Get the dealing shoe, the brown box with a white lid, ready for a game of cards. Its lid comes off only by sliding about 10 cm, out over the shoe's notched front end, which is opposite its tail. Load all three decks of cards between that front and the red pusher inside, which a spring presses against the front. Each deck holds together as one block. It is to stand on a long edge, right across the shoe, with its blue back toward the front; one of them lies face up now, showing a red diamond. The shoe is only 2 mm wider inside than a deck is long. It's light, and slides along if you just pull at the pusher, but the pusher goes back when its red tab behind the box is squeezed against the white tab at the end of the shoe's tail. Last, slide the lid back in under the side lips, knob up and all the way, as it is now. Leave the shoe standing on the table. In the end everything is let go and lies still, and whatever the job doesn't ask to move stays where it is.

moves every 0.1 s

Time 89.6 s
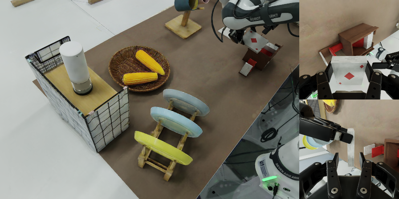C555 R633632443437557448544582537047e775544449 L621642442564577508564442551067e634549339

L500498501
hold
L499502502
L499502502
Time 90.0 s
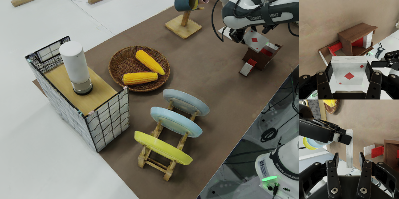C555 R633632443437557448544582537047e775544449 L621642442564577508563442552067e634549338

L499502502
L499502502
L499502502
L499502501
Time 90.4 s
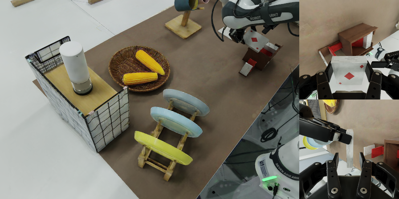C555 R633632443437557448544582537047e775544449 L620642442564577508563442552067e634549339

hold
hold
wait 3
R497503496
R494506493
